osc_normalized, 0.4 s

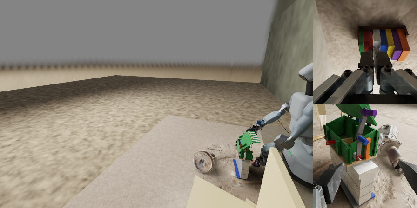R 382 -229 332, 46 86 -22, 89 -44 13, 79. L 258 -98 41, 10 -49 -87, 98 20 0, 3. Camera 602 1836 1219, 44 -86 -28, -89 -45 0

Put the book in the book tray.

[0.000, 0.000, 0.000, 0.000, 0.000, 0.000, -0.58, -0.002, 0.003, -0.001, 0.001, -0.002, -0.004, 0.70]
